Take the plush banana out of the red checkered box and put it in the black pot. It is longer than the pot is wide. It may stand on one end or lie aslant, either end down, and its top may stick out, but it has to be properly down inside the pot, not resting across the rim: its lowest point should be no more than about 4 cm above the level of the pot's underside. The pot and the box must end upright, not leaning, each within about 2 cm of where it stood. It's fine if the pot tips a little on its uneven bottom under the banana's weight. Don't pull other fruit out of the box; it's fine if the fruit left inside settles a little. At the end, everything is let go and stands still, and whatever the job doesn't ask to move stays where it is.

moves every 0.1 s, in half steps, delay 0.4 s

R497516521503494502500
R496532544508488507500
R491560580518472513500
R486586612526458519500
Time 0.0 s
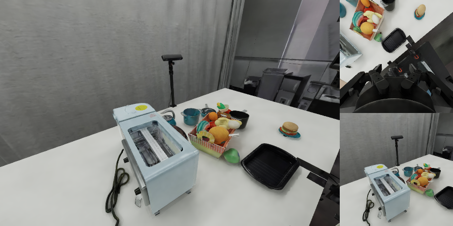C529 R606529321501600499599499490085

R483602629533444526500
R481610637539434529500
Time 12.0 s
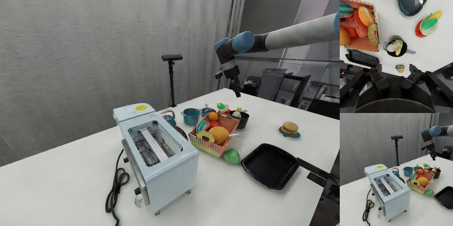C529 R598572425542588478546500589084

R496492500
R497496501
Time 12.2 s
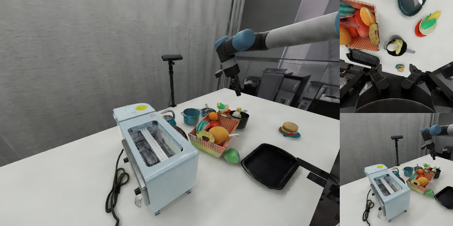C529 R598570425542588478546500589084

hold
hold
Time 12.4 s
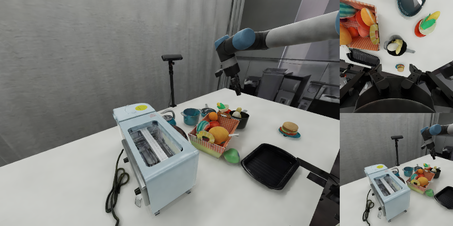C529 R598569425542588478546500589084

hold
hold
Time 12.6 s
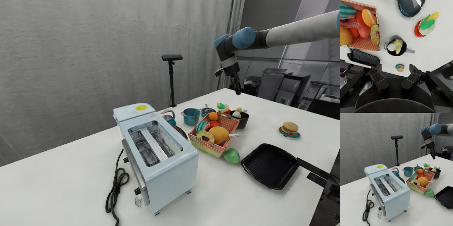C529 R597569425541588479546499589084

hold
hold
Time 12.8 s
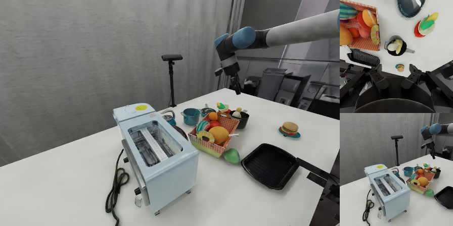C529 R597568425541589479546499589084

hold
hold
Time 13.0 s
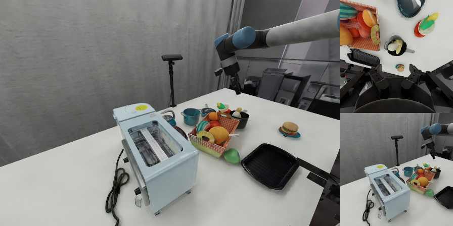C529 R597568425541589479546499589084

hold
hold
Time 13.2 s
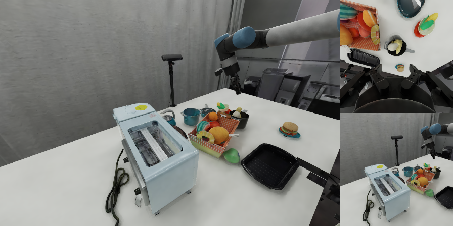C529 R597568425541589479546499589084

hold
hold
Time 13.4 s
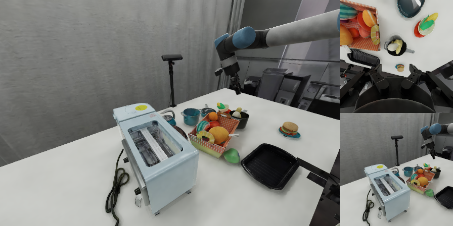C529 R597568425541589479546499589084

hold
hold
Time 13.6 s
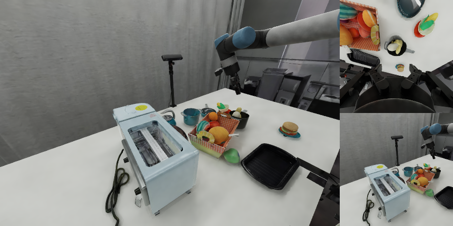C529 R597568425541589479546499589084

hold
hold
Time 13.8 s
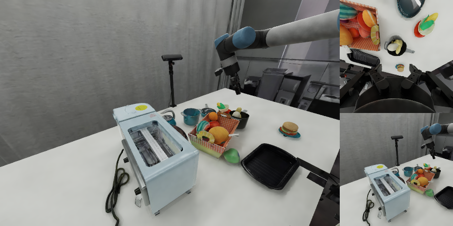C529 R597568425541589479546499589084

done
